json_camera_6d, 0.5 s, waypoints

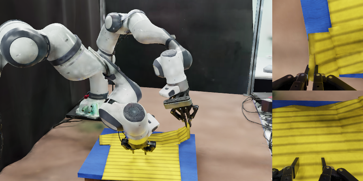R 15 256 1256, 6 53 84, 99 6 -11, 47. L 241 155 1380, 29 90 32, -91 16 38, 12. Camera 765, 0 -95 -31
{"right": {"position": [0.015, 0.256, 1.256], "rotation": [0.114, -0.845, 0.522, 0.991, 0.063, -0.115], "gripper": 0.047}, "left": {"position": [0.241, 0.155, 1.380], "rotation": [-0.292, 0.399, -0.869, -0.913, 0.156, 0.378], "gripper": 0.012}}

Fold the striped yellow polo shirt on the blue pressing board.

{"right": {"position": [0.022, 0.270, 1.255], "rotation": [0.115, -0.848, 0.517, 0.989, 0.047, -0.143], "gripper": 0.047}, "left": {"position": [0.193, 0.140, 1.379], "rotation": [-0.208, 0.441, -0.873, -0.770, 0.476, 0.424], "gripper": 0.000}}
